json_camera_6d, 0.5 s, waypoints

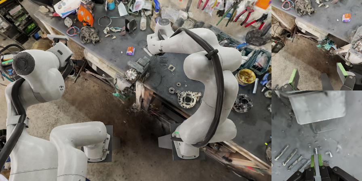R 164 -286 1203, 0 33 94, -71 -66 23, 10. L -329 -142 779, 0 -18 98, 100 -1 0, 87. Camera 1088, -1 -33 -94
{"right": {"position": [0.164, -0.286, 1.203], "rotation": [-0.703, 0.671, -0.237, -0.711, -0.662, 0.235], "gripper": 0.010}, "left": {"position": [-0.329, -0.142, 0.779], "rotation": [-0.009, -0.983, -0.184, 1.000, -0.009, 0.000], "gripper": 0.087}}

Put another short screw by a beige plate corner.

{"right": {"position": [0.163, -0.277, 1.233], "rotation": [-0.690, 0.687, -0.230, -0.724, -0.649, 0.234], "gripper": 0.010}, "left": {"position": [-0.329, -0.142, 0.779], "rotation": [-0.009, -0.983, -0.184, 1.000, -0.009, 0.000], "gripper": 0.087}}
